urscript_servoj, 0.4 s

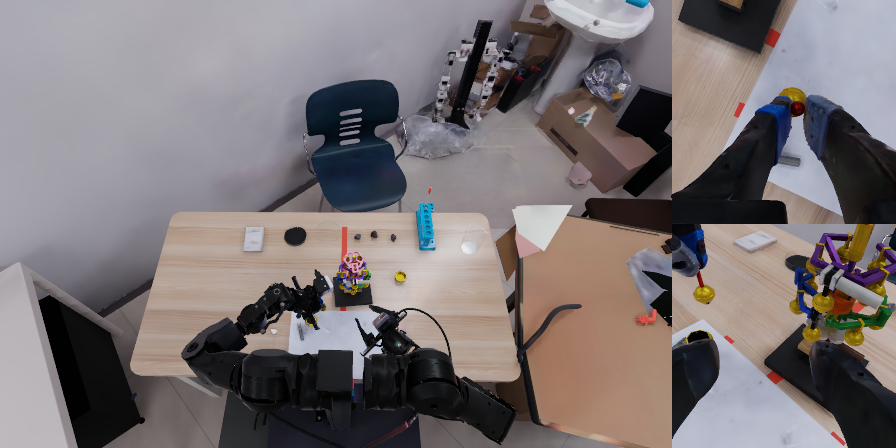R joints -18 47 -40 108 18 -6 15, 228 -46 188, 73 65 -22, 67 -74 8, 45. L joints -27 -53 49 110 -53 -17 53, 258 74 172, 23 -49 -84, -89 -45 2, 7. Camera -139 9 1249, 53 2 -85, 1 -100 -2
servoj([-0.3079, 0.8117, -0.6899, 1.8920, 0.3220, -0.0998, 0.2558]) # right
rq_move(129) # right
servoj([-0.4693, -0.9255, 0.8523, 1.9169, -0.9255, -0.3051, 0.9309]) # left
rq_move(235) # left

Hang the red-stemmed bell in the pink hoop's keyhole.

servoj([-0.2995, 0.8205, -0.6915, 1.8905, 0.3176, -0.0868, 0.2517]) # right
rq_move(131) # right
servoj([-0.6036, -0.7491, 0.9044, 1.9060, -0.9516, -0.3332, 1.0719]) # left
rq_move(255) # left
